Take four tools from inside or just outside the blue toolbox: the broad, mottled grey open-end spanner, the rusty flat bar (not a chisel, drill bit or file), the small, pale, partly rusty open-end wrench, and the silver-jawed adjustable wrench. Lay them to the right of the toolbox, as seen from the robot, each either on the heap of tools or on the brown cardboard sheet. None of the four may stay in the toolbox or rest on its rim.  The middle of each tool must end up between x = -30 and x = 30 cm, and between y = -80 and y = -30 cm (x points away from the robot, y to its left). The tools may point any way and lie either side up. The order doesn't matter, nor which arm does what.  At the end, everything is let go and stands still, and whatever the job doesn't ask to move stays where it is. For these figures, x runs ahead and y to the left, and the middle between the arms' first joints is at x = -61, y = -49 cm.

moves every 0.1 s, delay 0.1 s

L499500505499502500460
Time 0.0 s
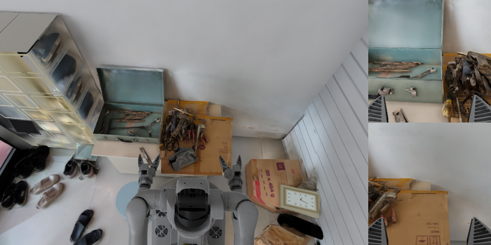C557 R574811379501535594600500499119e545765222 L440809389496533594600499504119e437763223

L498500509498504500460
L497498518496507500477
L496498524494509500500
L496495529494511500500
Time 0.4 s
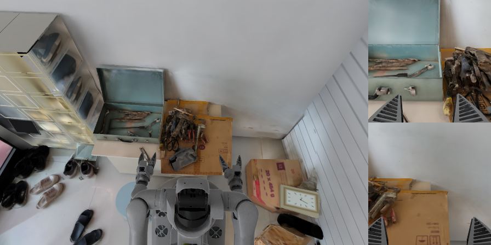C557 R574811379501535594600500499119e545765222 L438810393502538592600499498075e432770228

L496494531494511501500e457550553
L493494535493512502500e446546568
L491496538492513502500
L487494540491511503500
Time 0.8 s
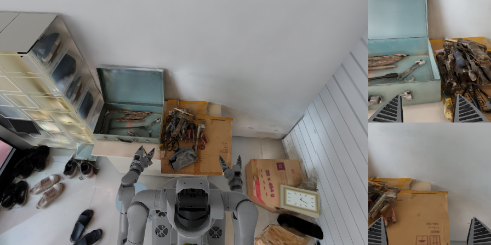C557 R574811379501535594600500499119e545765222 L436811404517549586598499482075e416787249

L484493540491510504500
L482492536492509504500e436469565
L481494532492507504500e440450551
L471497535489505507500
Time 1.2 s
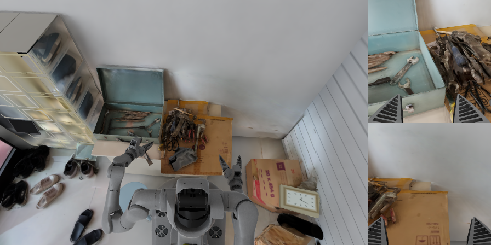C557 R574811379501535594600500499119e545765222 L433811417527561575595498468075e393784280

L468496538487505508500
L462494538486501509500
L459492538487499509500
L460487533490497507500
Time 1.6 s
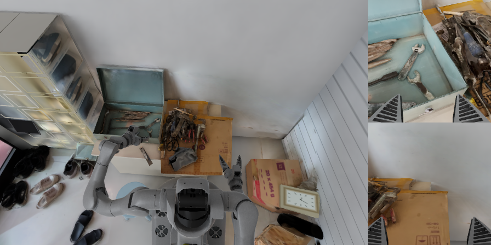C557 R574811379501535594600500499119e545765222 L425816429526577558592498462075e378759303

L466480528494495505500
L475482521495495504500e502458528
L476482520497495504500e503463524
L478479520499494503500
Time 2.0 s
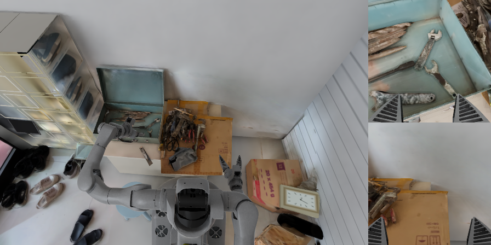C557 R574811379501535594600500499119e545765222 L415818436518587546594499466075e377740320

L482480519499494502500
L484484515498495502500
L484480516499495502500
L484481515499495501500
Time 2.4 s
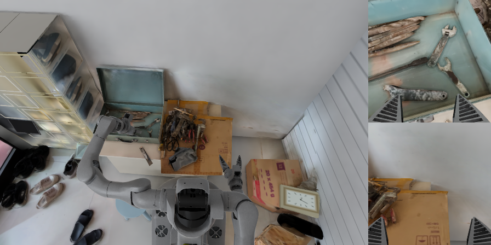C557 R574811379501535594600500499119e545765222 L409818439512590541596500472075e379730328

L484481516498494501500
L487484514498494501500
L488477518500494501500
L491486512499495501500
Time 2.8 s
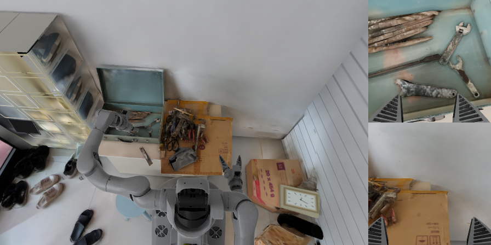C557 R574811379501535594600500499119e545765222 L403817442507593535598500480075e381722335

L494486511500497501500
L497491507
L500494504
hold
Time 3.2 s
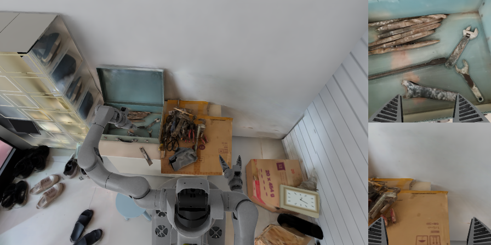C557 R574811379501535594600500499119e545765222 L400814445505594535599501484075e383718338

hold
hold
L503503500500499500478
L506505501499498500478
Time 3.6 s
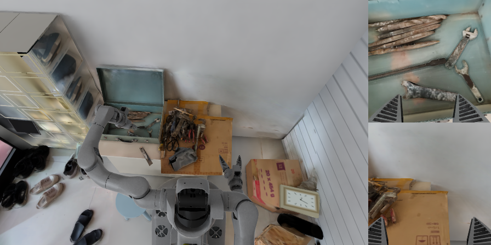C557 R574811379501535594600500499119e545765222 L401814445505594535599501484069e383718339

L513511503497495500491
L518516504495493499500
L521520506494491500500
L524521507492488500500e522495533
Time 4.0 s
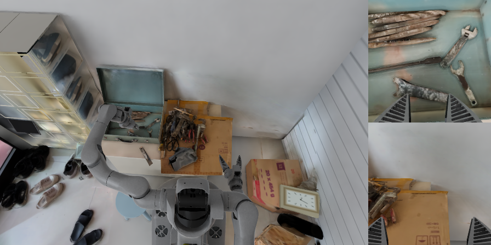C557 R574811379501535594600500499119e545765222 L406819446503595530600499492052e387719345

L528523508490485500500e531492541
L531514517492483500500
L538522517490482501500
L543531514488481501500
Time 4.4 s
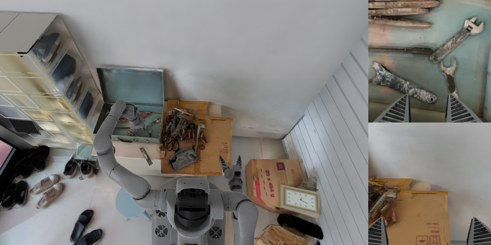C557 R574811379501535594600500499119e545765222 L417830447499599515599499515052e399719360

L536533511492488501500
L526533507497495501500e538511522
L513527501e522506512
L508513506
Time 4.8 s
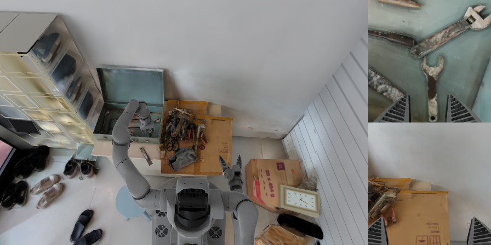C557 R574811379501535594600500499119e545765222 L428844450496600504596503529052e417724373

L502506504
L500504501
hold
hold
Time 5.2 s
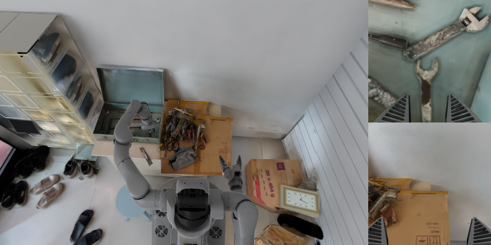C557 R574811379501535594600500499119e545765222 L430846451497600505596502529052e419724374

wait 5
L499502500
L499505500
L499506500
L499506499
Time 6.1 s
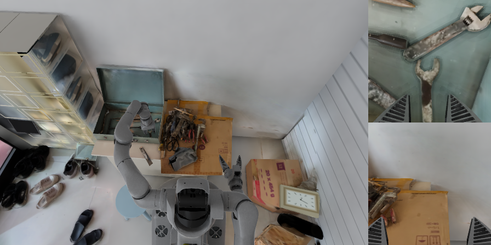C557 R574811379501535594600500499119e545765222 L429847451496600505596502529052e419725374

L499505499e507500503
L499505500e508500503
L503500505
L502502502
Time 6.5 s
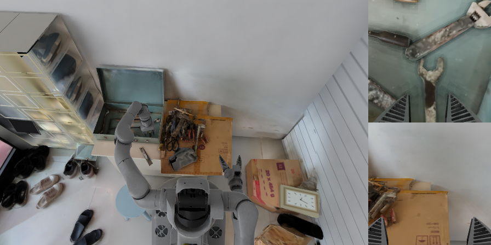C557 R574811379501535594600500499119e545765222 L428850450496600505596502529052e421725374

L501504500
L501504500
L500505501
L500505501
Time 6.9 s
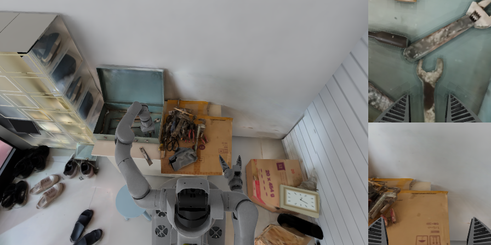C557 R574811379501535594600500499119e545765222 L428852451496600505596502529052e421726375

L501505500
L502503499
L502502499
L502502499
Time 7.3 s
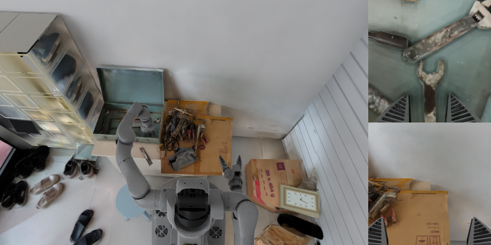C557 R574811379501535594600500499119e545765222 L428853451496600505595502530052e422727375

L502503500
L502503500e505503502
L501503500
L500500500
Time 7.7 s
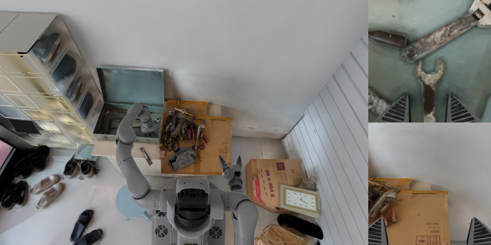C557 R574811379501535594600500499119e545765222 L428854451496600505596502529052e423727375

hold
L500499500
L500498499
L500498499
L500498499
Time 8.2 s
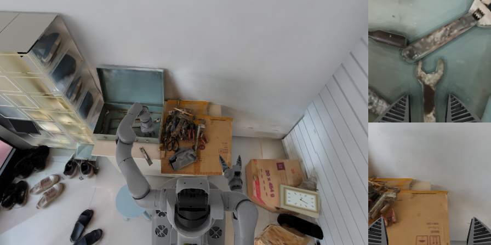C557 R574811379501535594600500499119e545765222 L428854451496600505596502529052e423727375

L501499500
L501500500
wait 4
L501501500
L500502500
hold
hold
hold
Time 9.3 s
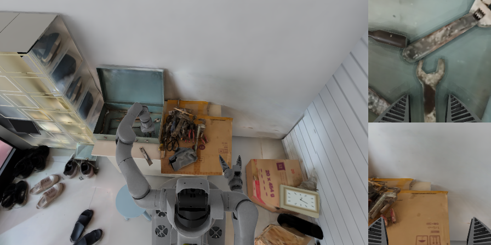C557 R574811379501535594600500499119e545765222 L428854451496600505596502529052e423727375

hold
L501501499500500500495
L501501499500500500495
L500501499500500500491
L499501499500500500491
L499501499500501500491
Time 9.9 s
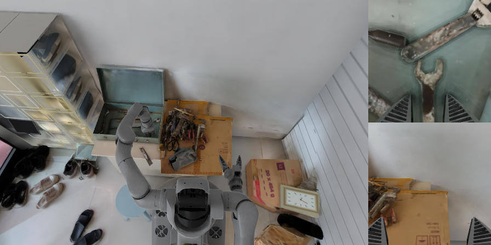C557 R574811379501535594600500499119e545765222 L428854451497600506595502530043e422727375

L500501499500501500491
L500499499500500500491e502501501
L500499500500500500491
L500499500500501500491
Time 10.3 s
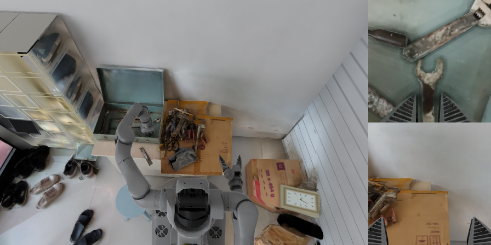C557 R574811379501535594600500499119e545765222 L428854450497600506595502530030e422727375

L501499500500501500491
L501499500500500500495
L501499500500500500495
L501499500500500500495
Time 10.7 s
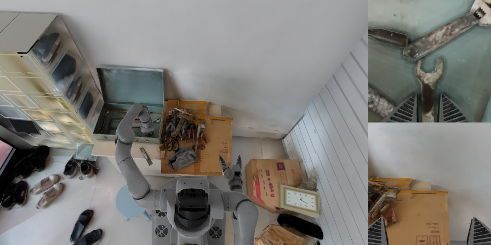C557 R574811379501535594600500499119e545765222 L428854450496600505596502529029e422726375

L500500500500500500506
L500500500
hold
L500490503
L500479506
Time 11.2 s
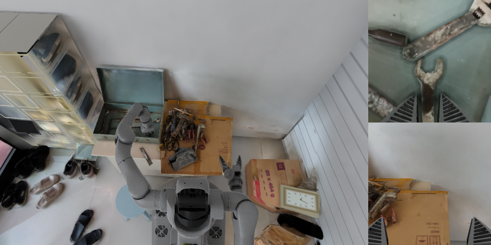C557 R574811379501535594600500499119e545765222 L428854450496600505596502529029e423726375

L500466511
L501457515
L502471511
L502490504
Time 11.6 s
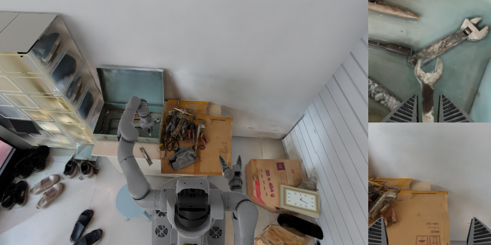C557 R574811379501535594600500499119e545765222 L427843454496600505595502530029e427723376

L502499500
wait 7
L501490500500502500500
L502480499500504500500
L511462498500508500500
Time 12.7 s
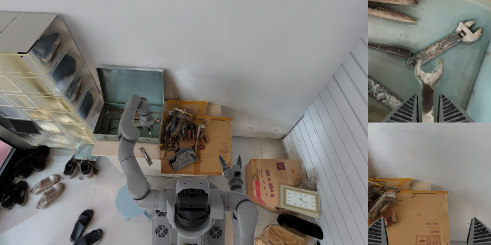C557 R574811379501535594600500499119e545765222 L429838454496600505596502528029e428720376

L519450496501512500500
L535450493502517499500
L547454489502520499500
L558465485501522499500e508467492
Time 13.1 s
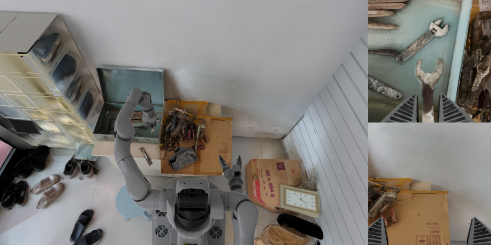C557 R574811379501535594600500499119e545765222 L437823452498600506599502512029e425711373

L562475484501523499500e516472495
L566483484502526500500
L567490483502528500500
L566497481501527499500
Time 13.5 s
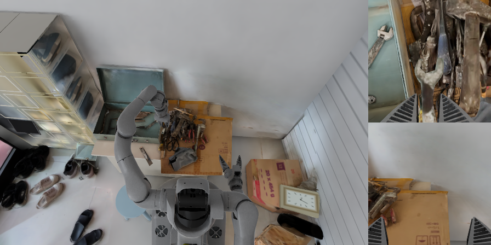C557 R574811379501535594600500499119e545765222 L467810444502600509597500475029e430700371

L563503480500527499500e525501506
L560506480499526500500e534493503
L561503480500525500500
L561501481501525500500
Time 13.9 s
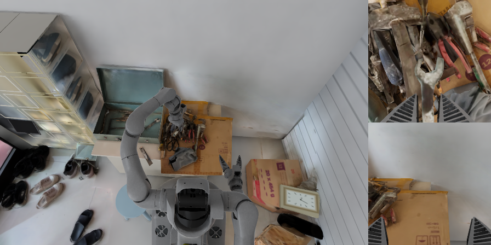C557 R574811379501535594600500499119e545765222 L493810435507599509581500441029e440698372

L563502480500526499500e539493498
L566505479500527499500
L569507480501527499500
L569516478500526499500
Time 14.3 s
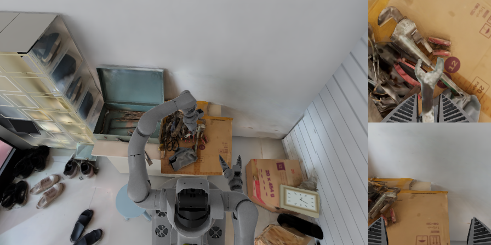C557 R574811379501535594600500499119e545765222 L518811427510599507554501416029e455697371

L570521477500526499500
L565531480500524499500
L561539481500522499500
L548551484500519499500
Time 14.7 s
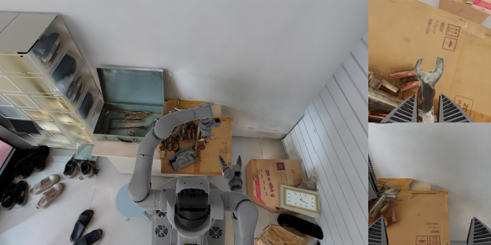C557 R574811379501535594600500499119e545765222 L543820417513599504523501403029e473702368

L537559487500518499500
L521557491500512500500
L512551492500507499500
L504538496e501530505
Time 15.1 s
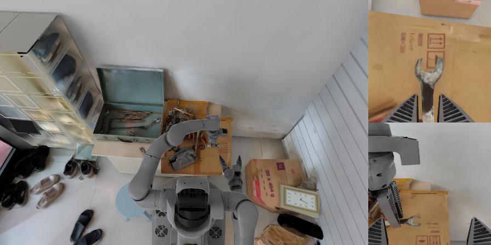C557 R574811379501535594600500499119e545765222 L555841412514599502503502400029e485715366

L500527499e499525504
L498518498
L498511499
L499506501
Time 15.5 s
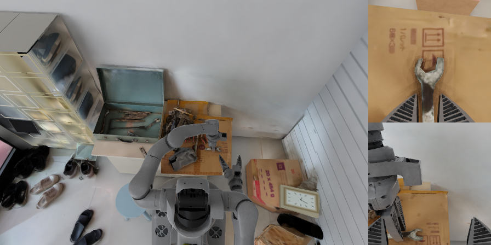C557 R574811379501535594600500499119e545765222 L556850412515599502501502400029e485723368

L500505501
L500504501
L499503501e499507501
L499502502e499506501
